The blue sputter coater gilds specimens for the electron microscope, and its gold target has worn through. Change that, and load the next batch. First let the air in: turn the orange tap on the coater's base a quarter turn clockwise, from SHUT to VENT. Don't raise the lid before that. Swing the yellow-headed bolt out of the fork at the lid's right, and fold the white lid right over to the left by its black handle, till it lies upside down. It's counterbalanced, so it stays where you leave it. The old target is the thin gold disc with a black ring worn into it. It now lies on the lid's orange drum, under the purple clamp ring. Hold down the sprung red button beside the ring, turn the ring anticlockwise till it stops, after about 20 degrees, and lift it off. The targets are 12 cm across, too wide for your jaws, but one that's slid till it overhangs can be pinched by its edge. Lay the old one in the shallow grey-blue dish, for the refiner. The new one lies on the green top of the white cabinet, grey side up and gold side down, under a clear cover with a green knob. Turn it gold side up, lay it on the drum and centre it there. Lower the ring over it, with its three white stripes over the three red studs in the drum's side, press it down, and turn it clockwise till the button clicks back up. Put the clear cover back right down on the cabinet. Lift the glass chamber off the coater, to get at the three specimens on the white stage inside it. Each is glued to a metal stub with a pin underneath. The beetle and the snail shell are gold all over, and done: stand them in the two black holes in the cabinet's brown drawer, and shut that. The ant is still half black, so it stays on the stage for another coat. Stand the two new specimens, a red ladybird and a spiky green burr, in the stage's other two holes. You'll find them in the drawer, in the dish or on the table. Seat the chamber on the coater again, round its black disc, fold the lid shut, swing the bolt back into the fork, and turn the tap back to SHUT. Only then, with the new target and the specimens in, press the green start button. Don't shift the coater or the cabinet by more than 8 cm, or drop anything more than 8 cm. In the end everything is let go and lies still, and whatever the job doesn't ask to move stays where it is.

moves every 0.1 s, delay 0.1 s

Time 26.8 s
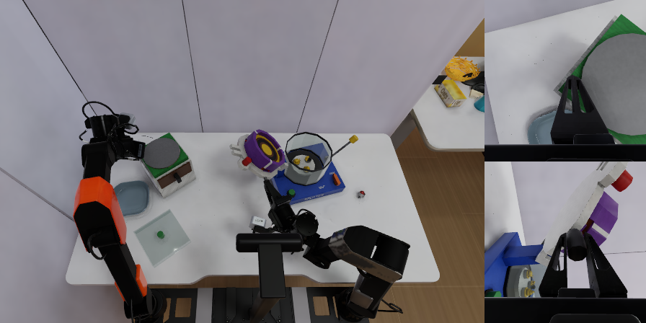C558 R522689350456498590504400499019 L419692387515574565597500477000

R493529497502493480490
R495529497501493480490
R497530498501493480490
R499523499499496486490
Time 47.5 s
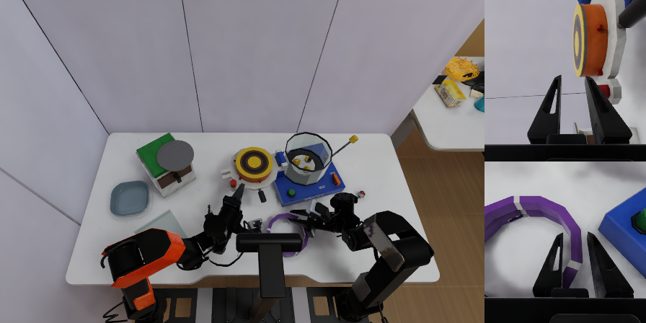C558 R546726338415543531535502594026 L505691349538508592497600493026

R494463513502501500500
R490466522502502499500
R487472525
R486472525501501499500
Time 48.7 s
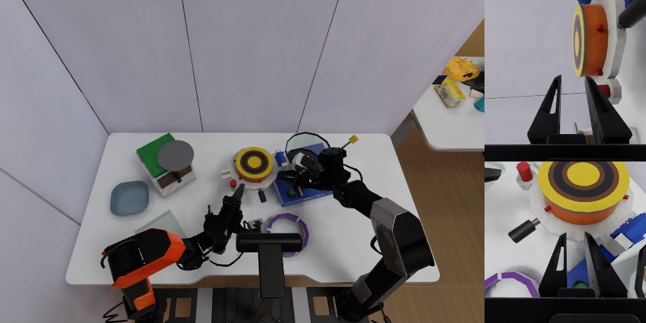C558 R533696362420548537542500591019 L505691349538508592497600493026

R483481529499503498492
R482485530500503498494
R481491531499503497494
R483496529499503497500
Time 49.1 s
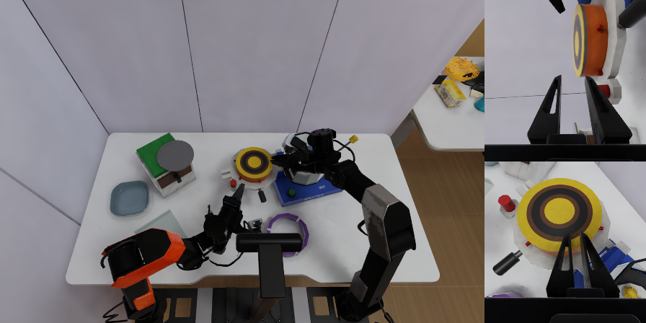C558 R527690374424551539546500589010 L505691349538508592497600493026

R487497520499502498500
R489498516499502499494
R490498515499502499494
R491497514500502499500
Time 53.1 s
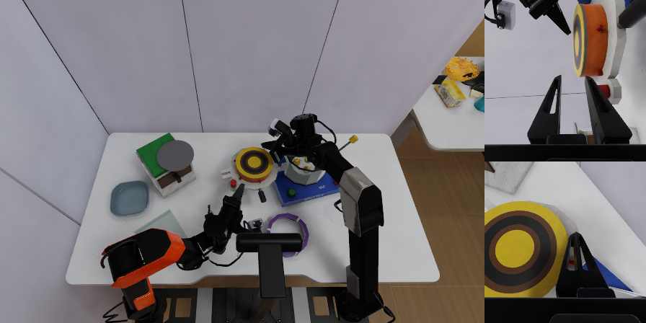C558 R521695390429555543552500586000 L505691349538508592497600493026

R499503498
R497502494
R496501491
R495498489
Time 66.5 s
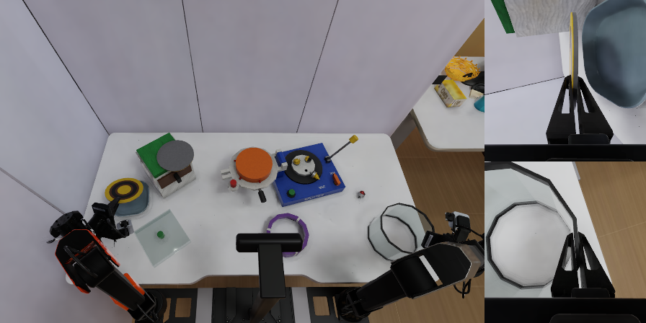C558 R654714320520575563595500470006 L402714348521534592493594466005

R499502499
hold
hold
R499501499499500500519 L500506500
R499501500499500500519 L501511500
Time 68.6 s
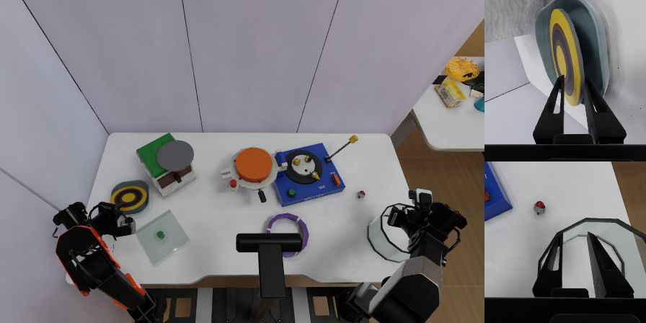C558 R627703338514566574598499482027 L402725345517564575487577438020

R471500525498490500500 L496498484
R470500524498489500500 L495497483
R470500524497489500500 L495485485
R471500525497490499500 L495474486
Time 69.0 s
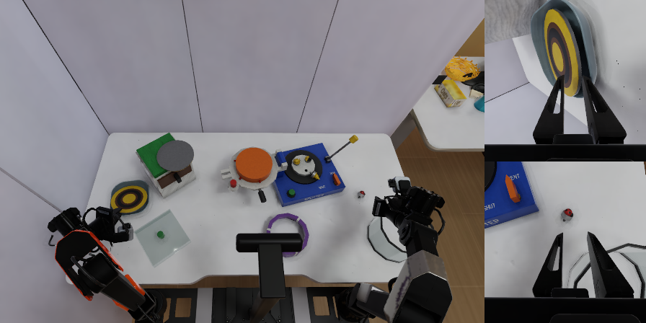C558 R615704347504568573600498496027 L402724340518565574486576437020

R470501525497490500500 L495477493
R470501524497489500500 L496489498
R471501524497490500500 L499498499
R471501524497490500500
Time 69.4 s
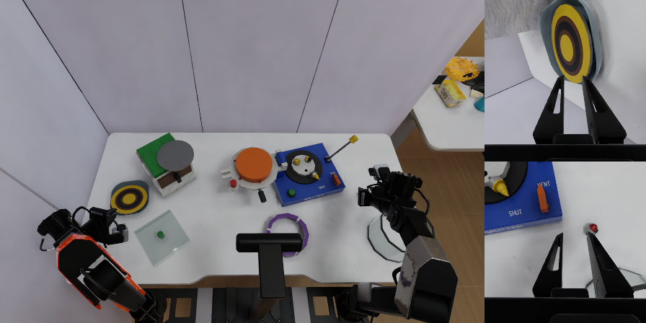C558 R604705356495572569599498510027 L401718337517564575486577438020

R470501524497490500500
R470500524497490500500
R471500524497490500500
R471500525497490500500
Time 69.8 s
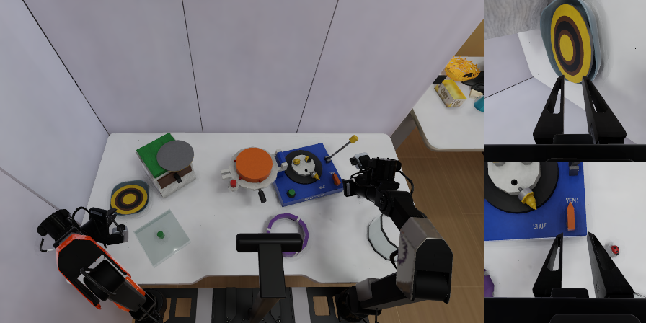C558 R592706364485575564597499524027 L401718337517564575486577438020

R471501525497491500500
R470501524498490500500
R470501524499492500505
R471501524501495501505
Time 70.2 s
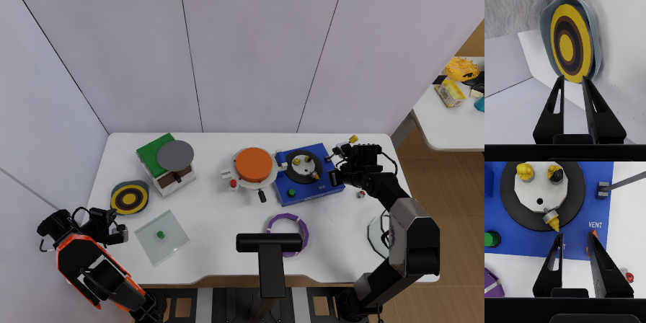C558 R581707373478578559593500536028 L401718337517564575486577438020

R470501524503497502500
R470501524504499502500
R470501524505499502500
R472501522505499501500
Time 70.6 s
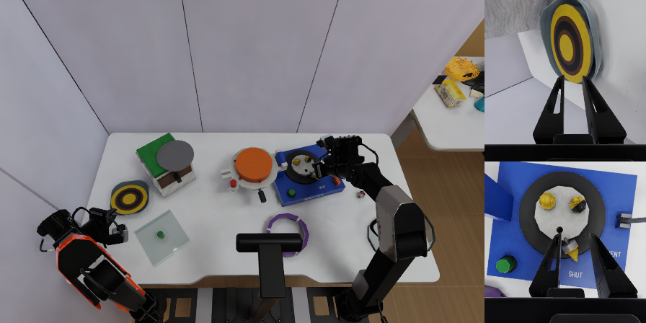C558 R569708381474576560592501539031 L401718337517564575486577438020

R481500515503500501500
R484499513503500501500
R485499513503500501500
R485498513503500502500
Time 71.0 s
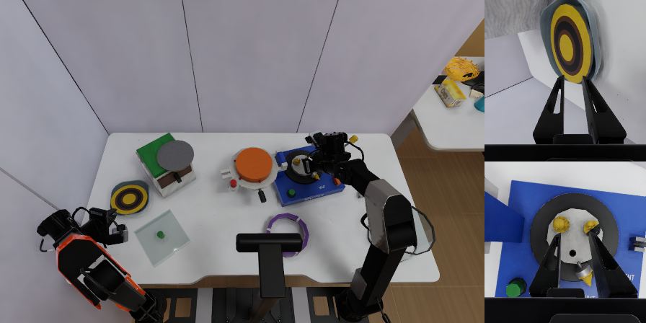C558 R562709387473573562592500539031 L401718337517564575486577438020

R487500511
R492499508503500501500
R495501505
R498504502
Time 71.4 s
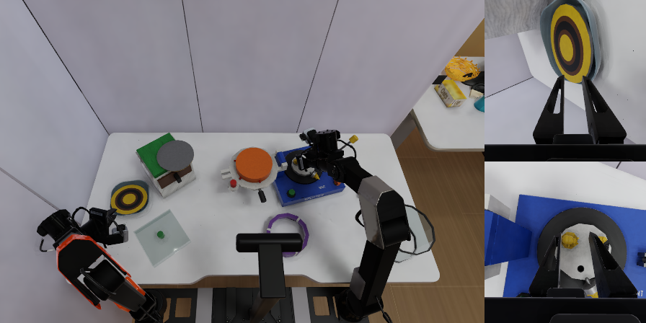C558 R557709390472571564592500540031 L401718337517564575486577438020

R500508500
R500508500
R500508501
R500506501
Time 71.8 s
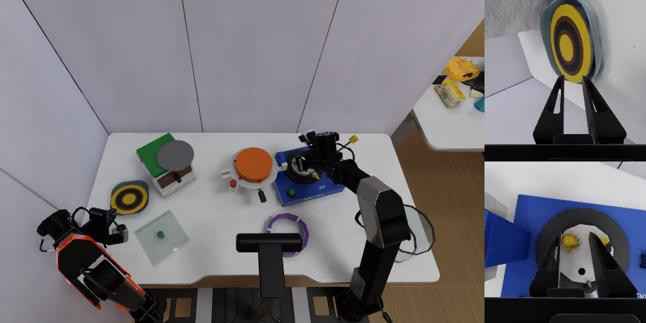C558 R557711391472570565592500540031 L401718337517564575486577438020

R500503500
hold
hold
hold
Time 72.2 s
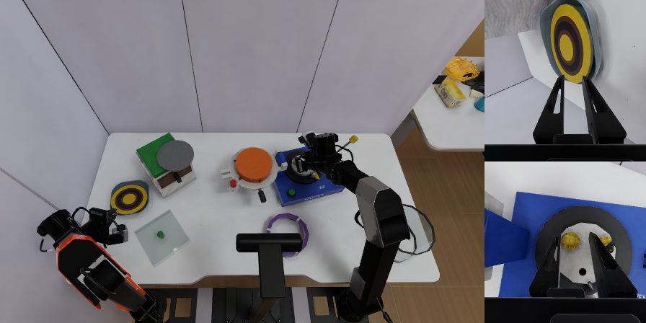C558 R557713390472571565592500540031 L401718337517564575486577438020

hold
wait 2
L503490497503494495500
L507481493506488490500
L510477493508487490500
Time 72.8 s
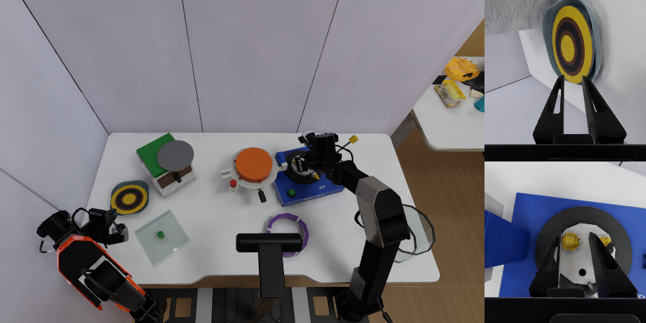C558 R557713391472570565592500540031 L401716336517562577495578438020

L511476495509487491500
L507484497506493496500
L504492498503499501500
L501498500
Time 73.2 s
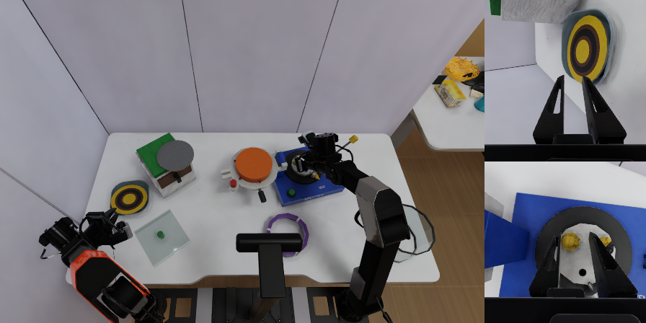C558 R557713391472570565592500540031 L405710335512553584513583445020

hold
L505495501503495495500
L509491502506491488500
L514488503507490487500
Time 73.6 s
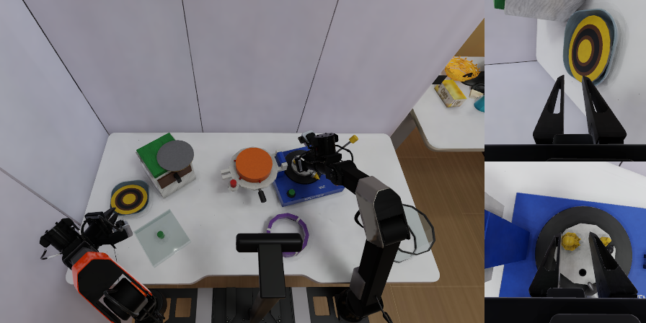C558 R557713391472570565592500540031 L405709335510551586522583449020

L516488505507490488500
L518488505508491489500
L519488505509492488500
L519488505508491488500
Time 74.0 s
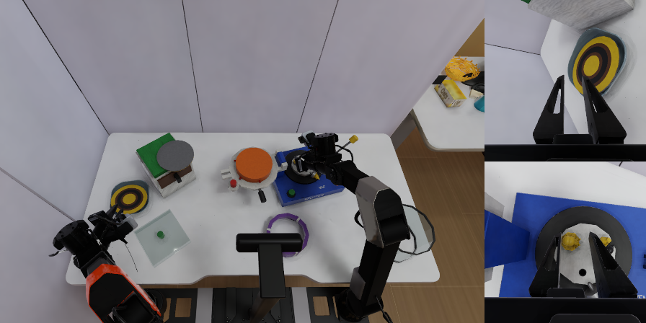C558 R557713391472570565592500540031 L409705337505540591548580463020

L519488505508491488500
L521488505509493488500
L521488504508493487500
L520489504508492486500
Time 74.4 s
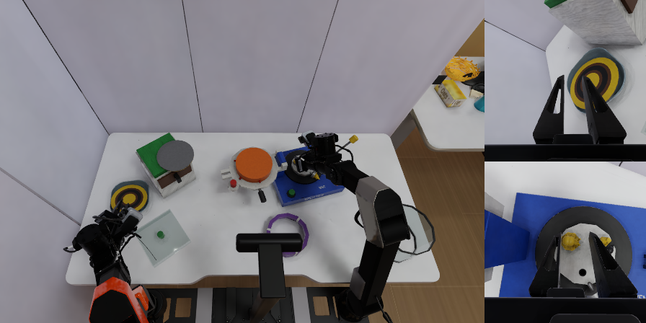C558 R557713391472570565592500540031 L414701339495531595568571481020

L521488505508493487500
L523489505508494487500
L523489506508494486500
L524490506508494485500
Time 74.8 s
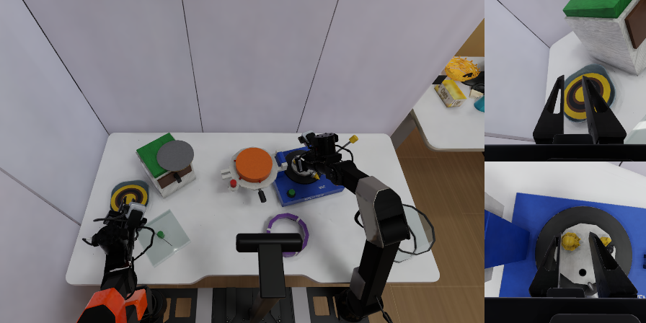C558 R557713391472570565592500540031 L418697341483522596582557501020

L524490506507494485500
L525492506506495486500
L524491507507494486500
L523491508507494485500
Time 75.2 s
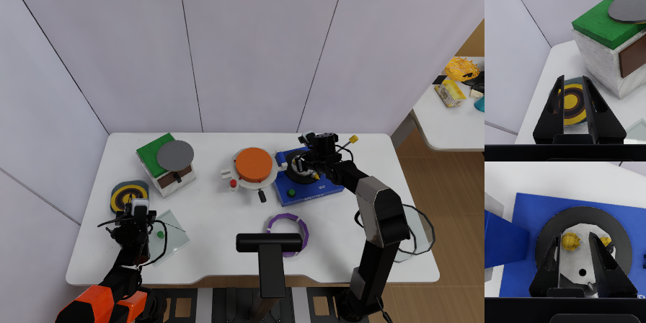C558 R557713391472570565592500540031 L424693342472516595590537521020

L523493508506494485500
L522494508506493486500
L522494509506492486500
L522495509506492486500
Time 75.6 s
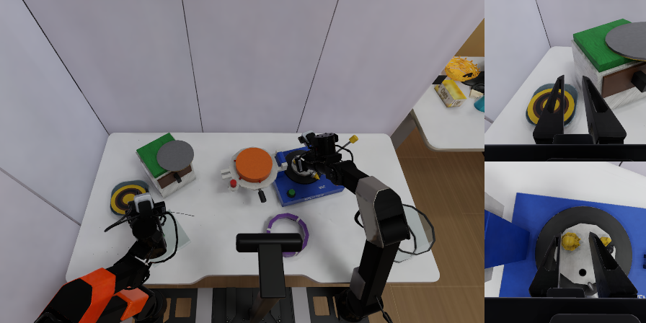C558 R557713391472570565592500540031 L429689345461512591592514537020

L521496509506492486500
L520498509505492486505
L520498510505491487505
L519498509507494487500
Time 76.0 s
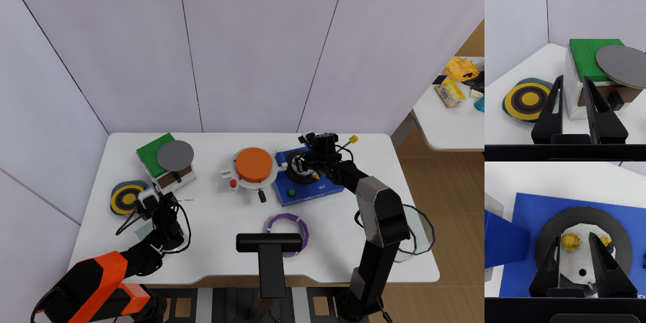C558 R557713391472570565592500540031 L435686347450513586585489551023

L518499509509498486500
L515499508510498485500
L513498508511497485500
L513499508511497485500
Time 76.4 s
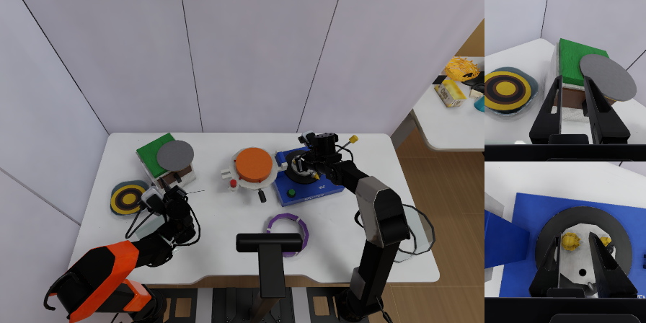C558 R557713391472570565592500540031 L440685350448512585577464552024

L514501508511497485500
L514501508511497485500
L514502509511498485500
L514502509511498485500
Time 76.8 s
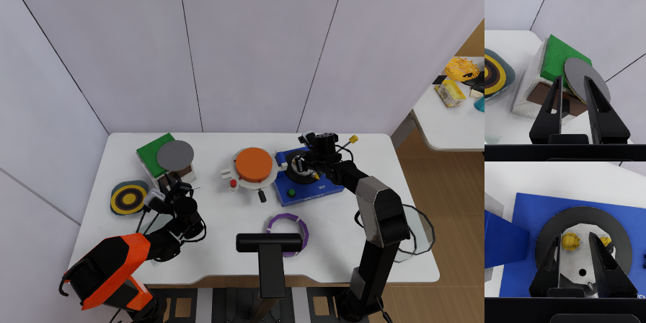C558 R557713391472570565592500540031 L444685353446509584564439547024

L514502509510497485500
L514503509510497485500
L514503509511497485500
L514503509511497485500
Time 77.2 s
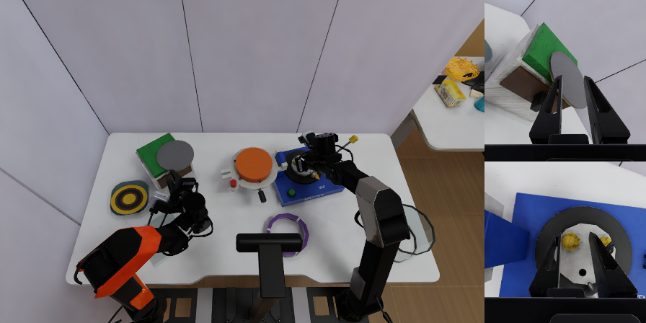C558 R557713391472570565592500540031 L448685357444508583545419538024

L514503509510497485500
L514503509510497485500
L513502508511497486500
L514503508511497485500
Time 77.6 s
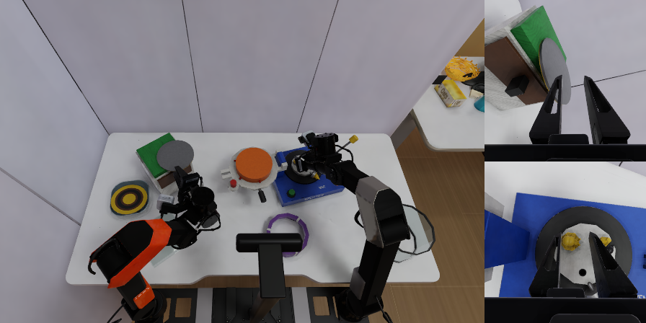C558 R557713391472570565592500540031 L453685360442507581523406525024

L514504509511497484500
L514503509509498486500
L512502507509498488500
L509501505506498492500
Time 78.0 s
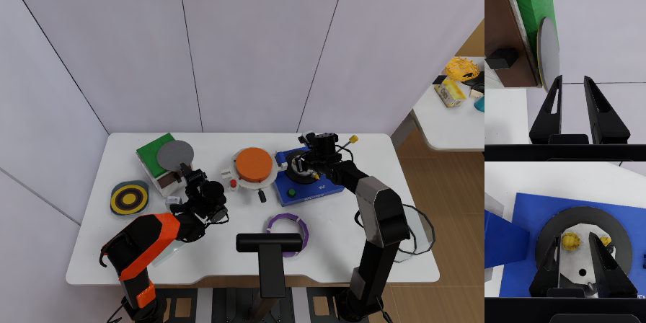C558 R557713391472570565592500540031 L457686364440507580501400509024

L506505503503499496500
L503507501
L502508499
L501509499
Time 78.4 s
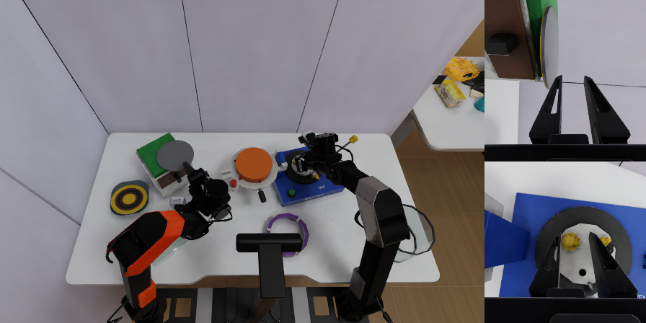C558 R557713391472570565592500540031 L458687365439507579495400505024

L501508499
L502505499
L502502500
hold
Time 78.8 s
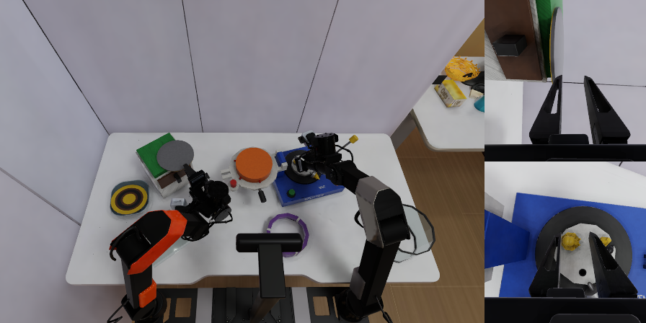C558 R557713391472570565592500540031 L458690365439507579496400505024

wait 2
L500509502
L500516504
L500515504
L497510508
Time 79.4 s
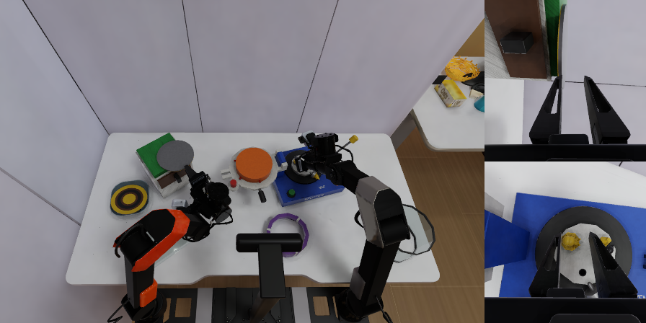C558 R557713391472570565592500540031 L459692365439507579495400505024

L493505510
L491504510
L494503506
L495502505
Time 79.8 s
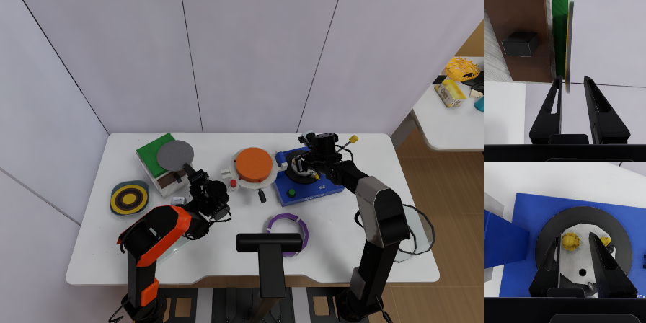C558 R557713391472570565592500540031 L457694368440507580495400505024

L495501506
L494500507
L494500507
L494500507
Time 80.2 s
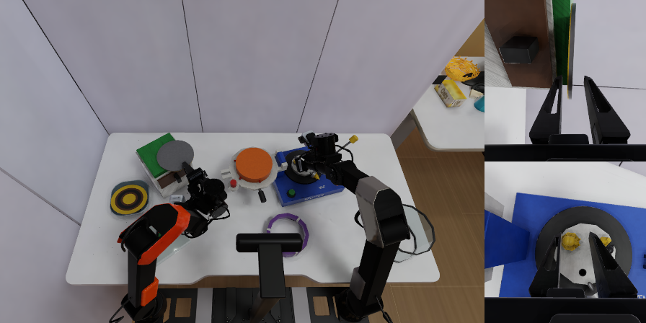C558 R557713391472570565592500540031 L456695370440507580495400505024

L496500505
L497500503
L499499501
L499499501500500500476
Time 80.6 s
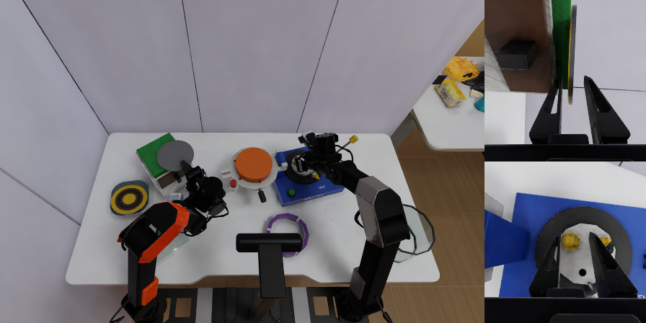C558 R557713391472570565592500540031 L455695372440507579495400505024

L500499501500500500476
L500499501500500500489
hold
hold
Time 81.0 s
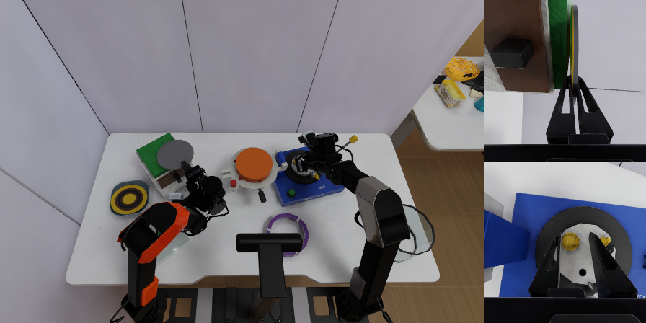C558 R557713391472570565592500540031 L455694372439507579494400504005

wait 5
R497510501499500499500 L501487498
R494520502 L503473495
R495522501 L504462494
R498519500 L503454493504500497496
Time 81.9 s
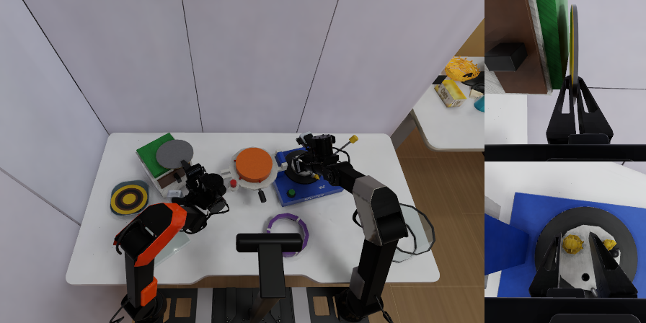C558 R556716391472571565592500540031 L455691372439508579499400509005

R499512500 L503452493504500496496
R500510500 L503453492504500496496
R500506500 L502467494491501515496
R500503499 L501482496477503533496
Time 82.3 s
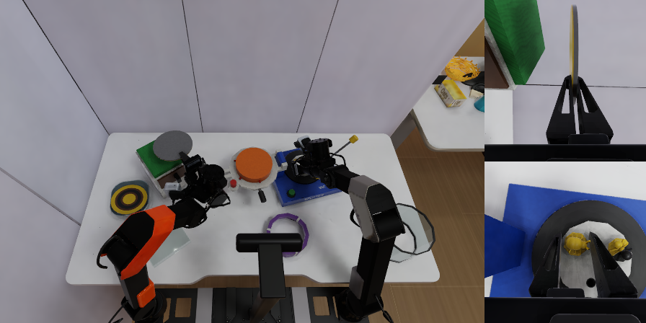C558 R555721391472571565592500540031 L456677370439508579504401513005

R500501500499501500469 L501493497473503537496
R500501500499501500469 L501496498472504538496
R501501500500500499476 L501496498472504539496
R501502499499500499476 L500495498473504539496
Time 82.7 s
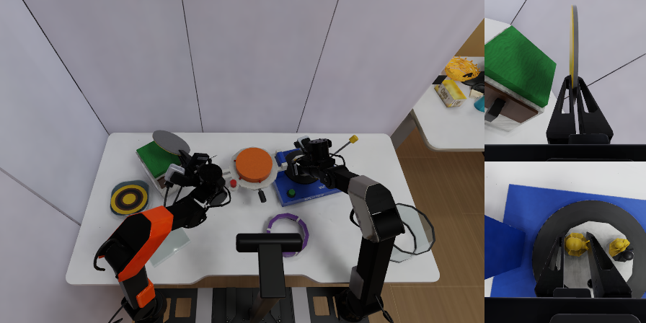C558 R555721391472571565592500539024 L456675370439507579557435550005

R500496500500500500476 L501496498473504538496
R500492500 L501497498472503538496
R500488500 L501496499472503539496
R500486500 L501496499472504539496
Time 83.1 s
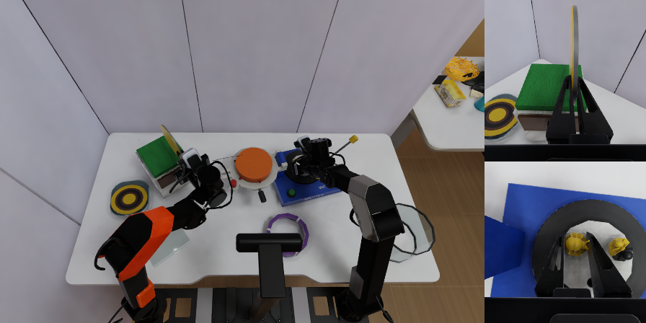C558 R555721391473572564592500539024 L455675370439507579579507561005

R499475497500499499490 L501496498472504538496
R498467494 L500496498472503539496
R492468484499495497490 L500495498472503539496
R488475475497492496490 L501495498472504538496
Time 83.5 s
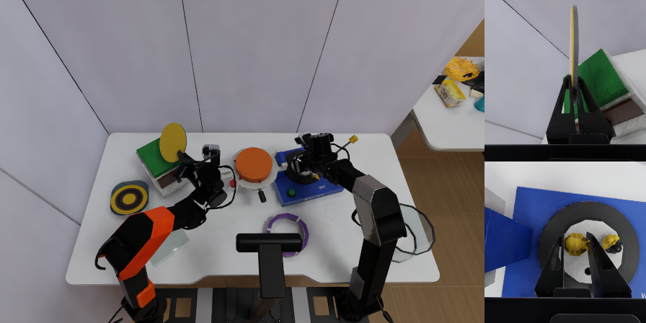C558 R555713389474574562592499540024 L456675370439507579555575536005

R486481470495491495490 L501496498472504539496
R487482470496491495490 L500494498472504539496
R487481470496491495490 L500494498486502520496
R487481470496491494490 L500494498498500503496
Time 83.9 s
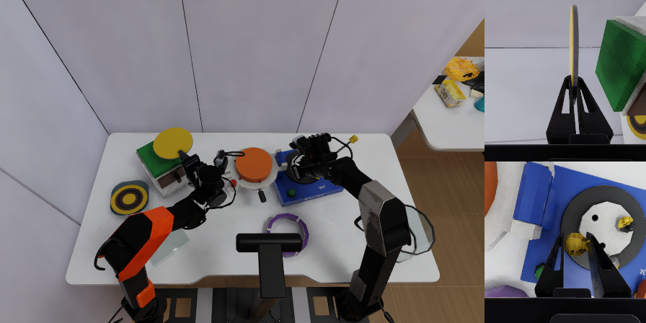C558 R551707377473581552586496551024 L456676370440507579504600494005

R487481470496491494490 L500493498503500497496
R486481470496491495490 L500493498503500497496
R487481470496491495490 L500494498502500498496
R487481470496491495490 L500494498502500498496
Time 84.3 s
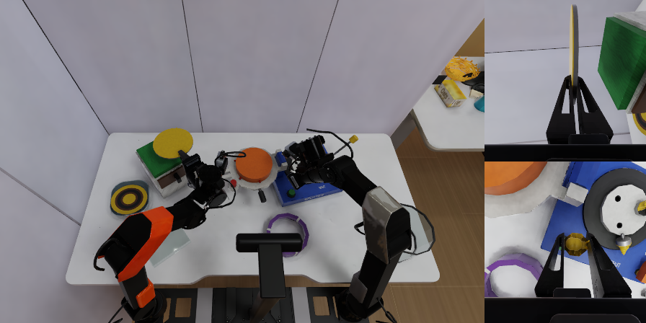C558 R547702364475587542579493561024 L456675370440507579502600492005

R487481470495491495490 L500495499
R487482470495490495490 L501497499
R486484470496490495490
R485488470495490495490
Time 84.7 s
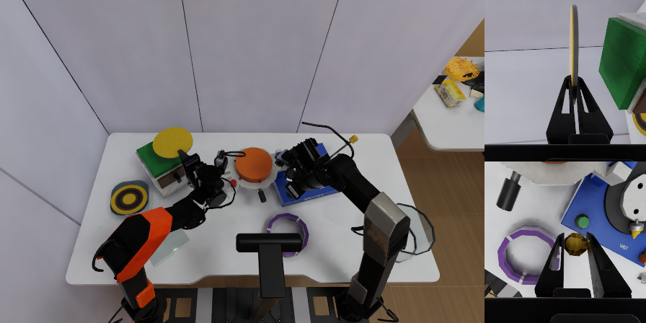C558 R543696351478592532570492571024 L456674369440507580504600494005

R483493469494489494490
R482498469494489494490
R481506471495487495490
R481511473497485495490
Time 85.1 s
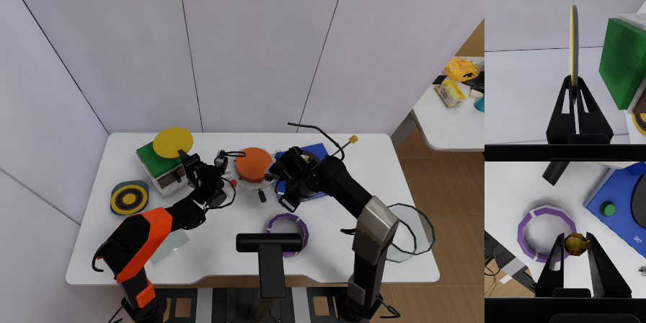C558 R537694339483596521558493581024 L456674369440507580504600494005

R483518476497484495490
R483524478496485495490
R483526480496486496490
R483527480497486496490
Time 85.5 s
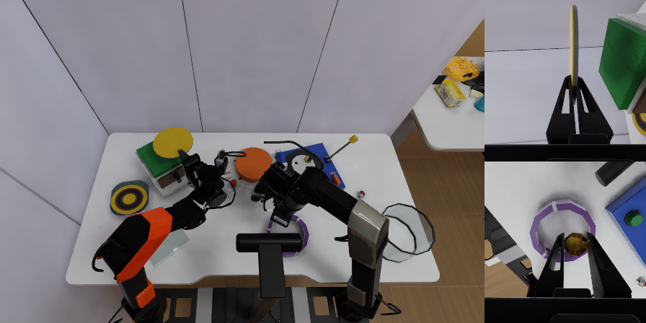C558 R531702329487598513539493592024 L456674369440507580504600494005

R484527480497487496490
R484527481496486495490
R483527481496486495490
R483527481496487496490
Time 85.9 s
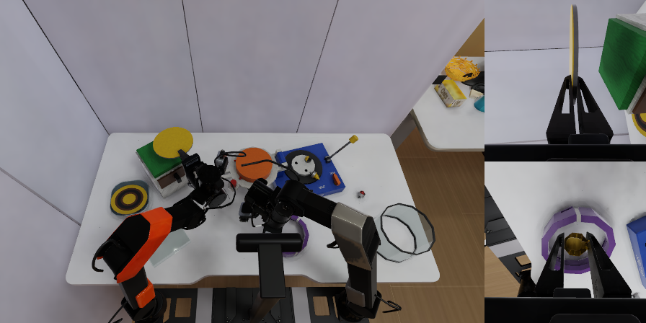C558 R525712322491599507521495598024 L456674369440507580504600494005

R489516488498492498490
R491514490498493498490
R490514490498492499490
R490515489498492499490
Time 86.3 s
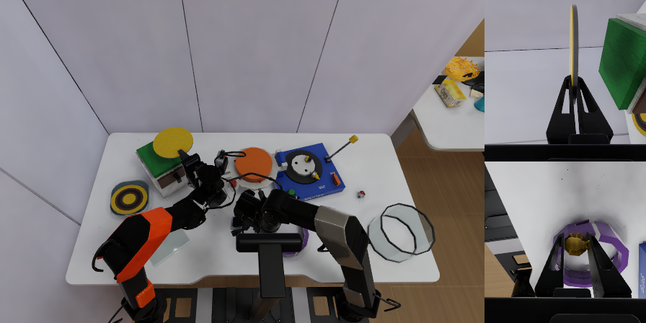C558 R521719317495600503508498600024 L456674369440507580504600494005

R493512492499494498490
R495509495499497499490
R496509497
R497509498500498501490
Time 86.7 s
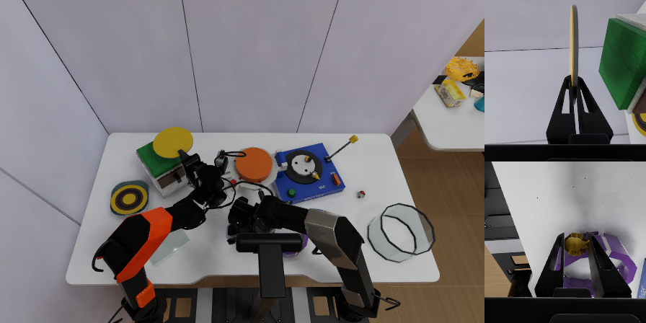C558 R519724314498600501502499600024 L456674369440507580504600494005

R498508497
R498507498
R498507498500499500490
R498507498
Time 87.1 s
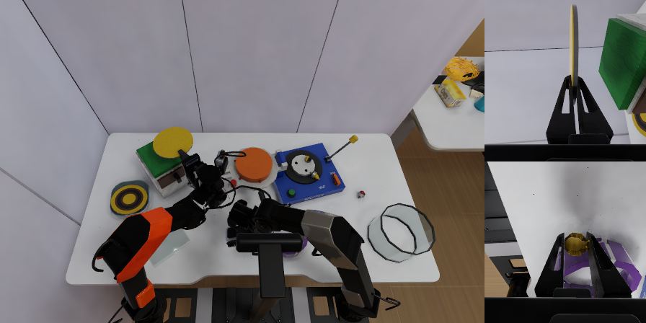C558 R518727314498600501501499600024 L456674369440507580504600494005

R498505498499498500490
R498502499
hold
hold
